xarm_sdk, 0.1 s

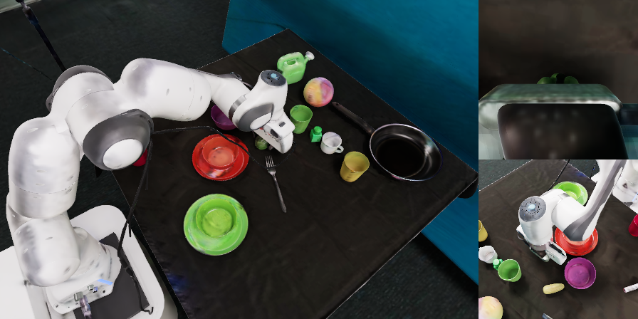R 646 15 31, -1 0 -100, 17 -99 0, 49. Camera 230 -435 860, 31 44 -84, 82 -57 0
arm.set_servo_cartesian([645.5, 14.6, 31.4, -179.9, 0.7, 9.5])
arm.set_gripper_position(516)

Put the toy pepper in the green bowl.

arm.set_servo_cartesian([640.3, 14.5, 54.0, -180.1, -0.2, 9.5])
arm.set_gripper_position(67)
